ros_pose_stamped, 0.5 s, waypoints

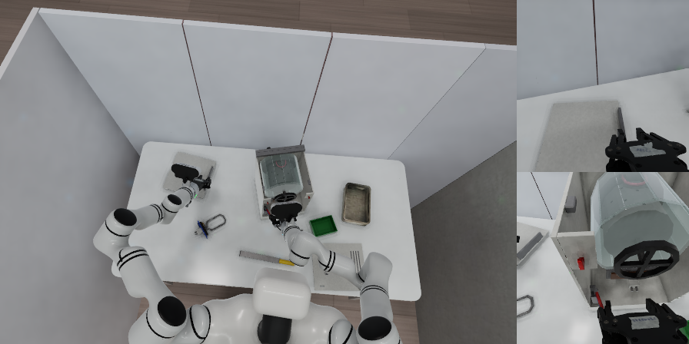R 389 -38 113, 55 13 -82, 23 -97 0, 61. L 513 286 93, 63 -11 -77, -17 -99 0, 26. Camera 34 44 1269, 41 2 -91, 9 -100 2
right_pose: {position: {x: 0.3892, y: -0.0378, z: 0.1133}, orientation: {x: -0.948, y: -0.112, z: -0.297, w: 0.034}}
right_gripper: {position: 0.0614}
left_pose: {position: {x: 0.5135, y: 0.2858, z: 0.0928}, orientation: {x: 0.936, y: -0.079, z: 0.341, w: 0.028}}
left_gripper: {position: 0.0256}

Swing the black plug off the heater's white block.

right_pose: {position: {x: 0.3775, y: -0.0184, z: 0.1119}, orientation: {x: -0.947, y: -0.116, z: -0.298, w: 0.038}}
right_gripper: {position: 0.0618}
left_pose: {position: {x: 0.5129, y: 0.2859, z: 0.0934}, orientation: {x: 0.936, y: -0.078, z: 0.343, w: 0.029}}
